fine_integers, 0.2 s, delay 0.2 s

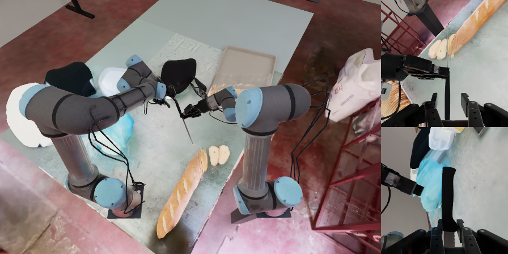R 454 76 204, -18 87 -47, 16 -44 -88, 28. L 507 137 260, -23 -54 -81, -31 83 -47, 46. Camera -170 15 1193, 49 2 -87, 0 -100 -2
45435,7567,20441,-20382,-2761,822,2830,50686,13662,26038,3376,-27004,7677,4557

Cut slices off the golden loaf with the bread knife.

45467,7562,20444,-20382,-2761,822,18,49083,9508,20140,3378,-27001,7682,4484
